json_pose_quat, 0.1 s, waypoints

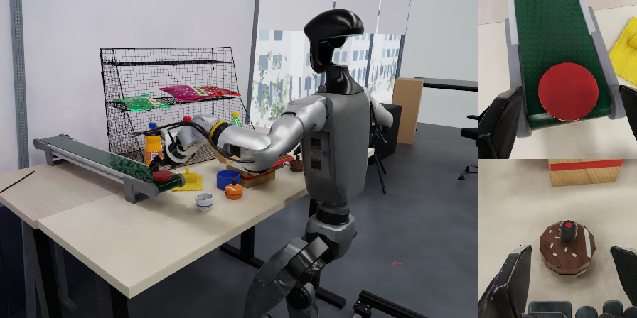R 179 -194 50, 23 83 -50, 96 -27 0, 60. L 316 310 115, 76 -14 -63, -18 -98 0, 69. Camera -401 902 443, 59 -75 -32, -78 -62 1
{"right": {"position": [0.179, -0.194, 0.050], "rotation": [0.304, -0.691, -0.524, -0.395], "gripper": 0.060}, "left": {"position": [0.316, 0.310, 0.115], "rotation": [0.041, 0.900, -0.083, 0.426], "gripper": 0.069}}

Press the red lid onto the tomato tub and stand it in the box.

{"right": {"position": [0.179, -0.195, 0.050], "rotation": [0.303, -0.689, -0.525, -0.397]}, "left": {"position": [0.325, 0.309, 0.096], "rotation": [0.036, 0.901, -0.084, 0.425], "gripper": 0.071}}
